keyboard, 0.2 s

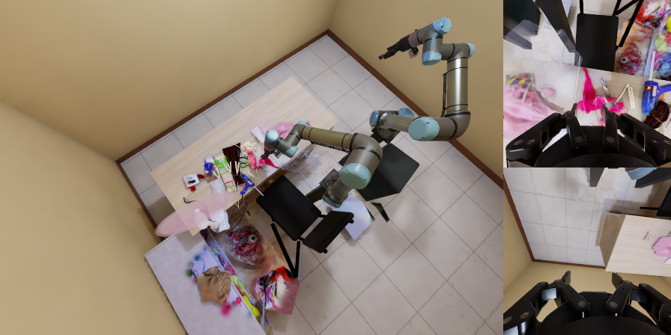R 818 1014 1056, -34 87 36, -72 0 -69, 87. L 115 1338 508, 0 100 0, -69 0 -73, 53. Camera 1449, 0 95 30, 100 0 0

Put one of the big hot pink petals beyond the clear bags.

L> a1 s1
